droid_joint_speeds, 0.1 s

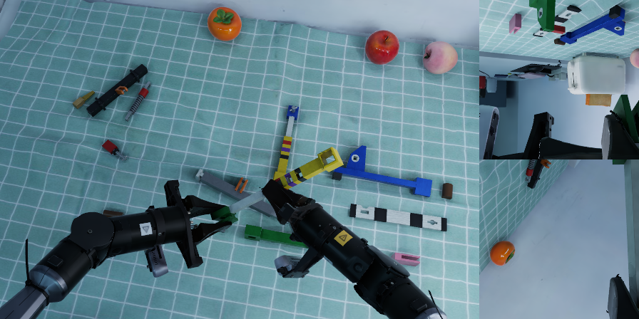R joints 37 78 -42 -38 -22 -87, 296 -5 253, 62 75 -22, -24 45 86, 18. L joints -17 68 -36 100 -38 100, 252 76 207, 41 -78 -47, 89 46 1, 23. Camera -5 3 1022, 41 6 -91, 15 -99 0

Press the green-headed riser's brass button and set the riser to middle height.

[0.01, 0.02, 0.01, 0.08, -0.02, -0.08, 1.00, 0.00, 0.00, 0.00, 0.00, 0.00, 0.00, 1.00]
